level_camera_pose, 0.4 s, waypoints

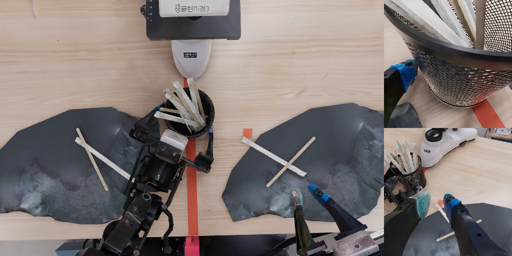R 159 494 -88, -35 40 84, 92 1 38, 16. L -11 685 29, 39 36 84, 91 0 -42, 92. Camera 706, 0 100 1, 100 0 0
R540624228465540584592501538016 L497671257539536584591500458092

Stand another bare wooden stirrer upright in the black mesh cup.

L495668252540535585590499457093
